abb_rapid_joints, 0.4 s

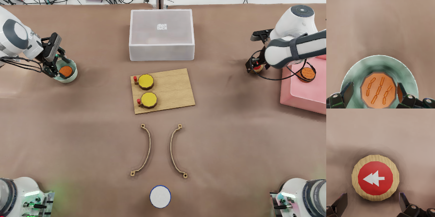R joints -10 29 15 -123 -16 151 6, 560 -458 21, 0 1 -100, 22 -97 -1, 84. L joints 3 27 -6 -122 -31 144 121, 549 450 38, -4 -35 -93, -99 14 -1, 72. Camera 19 -15 867, 37 1 -93, 0 -100 0
T_ROB_R: MoveAbsJ [-9.9,28.7,15.0,-123.0,-16.2,150.9,6.4], vmax, fine, tool0;
T_ROB_R: g_MoveTo 84.0;
T_ROB_L: MoveAbsJ [2.6,27.0,-6.1,-121.9,-30.7,144.1,120.9], vmax, fine, tool0;
T_ROB_L: g_MoveTo 71.8;

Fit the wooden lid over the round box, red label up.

T_ROB_R: MoveAbsJ [-9.2,33.1,14.6,-117.4,-16.6,149.5,5.9], vmax, fine, tool0;
T_ROB_R: g_MoveTo 84.6;
T_ROB_L: MoveAbsJ [2.2,23.4,-5.5,-123.2,-29.7,141.6,119.4], vmax, fine, tool0;
T_ROB_L: g_MoveTo 72.1;
